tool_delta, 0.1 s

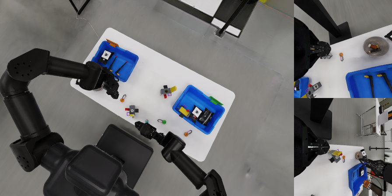R -72 1033 3, -61 71 35, 50 0 87, 0. L -213 981 182, 3 95 -32, 71 20 67, 0. Camera 1152, 0 98 17, 100 0 0

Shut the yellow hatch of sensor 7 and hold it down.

R500500500 L499499506498497481500
